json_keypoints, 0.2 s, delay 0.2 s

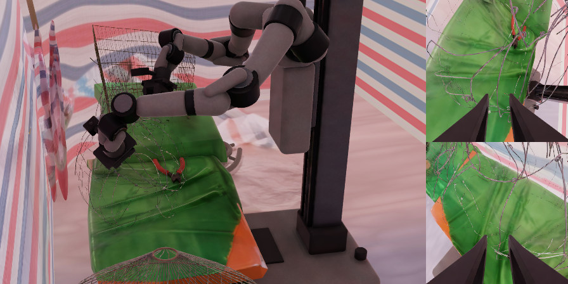R 435 -98 276, 31 61 -73, 64 -70 -32, 26. L 544 160 251, -25 -67 -70, -78 -29 55, 26. Base. Camera 588 1764 1066, -16 -89 -44, -98 18 0
{"right": {"points": [398.3, -171.9, 363.4, 420.3, -82.3, 283.3, 450.0, -114.5, 268.7]}, "left": {"points": [574.0, 240.3, 334.6, 526.1, 153.5, 263.2, 561.7, 166.7, 237.9]}, "base": [0.0, 0.0, 0.000]}

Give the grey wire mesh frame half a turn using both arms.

{"right": {"points": [403.9, -162.8, 349.1, 426.6, -75.7, 266.8, 454.5, -106.4, 253.5]}, "left": {"points": [565.4, 231.2, 315.3, 517.9, 145.2, 243.1, 551.4, 158.3, 218.6]}, "base": [-0.3, 0.1, 0.000]}
